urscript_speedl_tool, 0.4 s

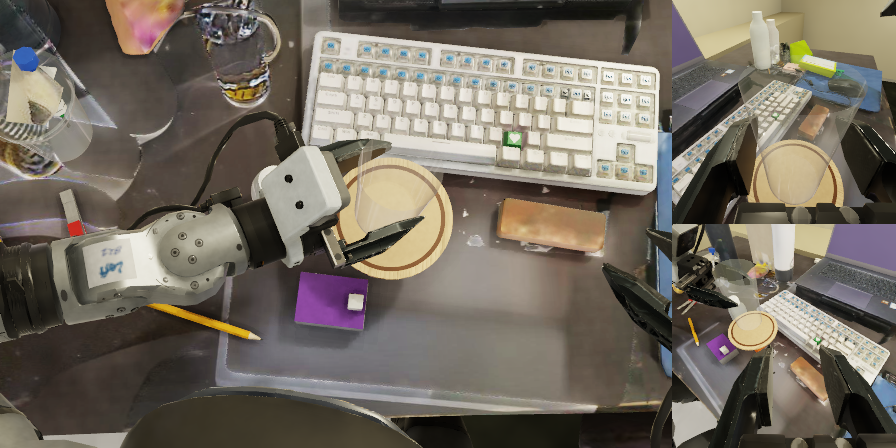R 212 505 94, -56 42 71, 78 1 62, 35. L 47 559 163, 90 19 38, 39 0 -92, 60. Camera 729, 0 97 23, 100 0 0

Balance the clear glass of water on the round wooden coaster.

speedl(in_tool([0.000, 0.000, 0.000, 0.00, 0.00, 0.00]), a=5) # right
rq_move(140) # right
speedl(in_tool([-0.038, 0.002, -0.001, -0.01, 0.00, 0.01]), a=5) # left
rq_move(193) # left
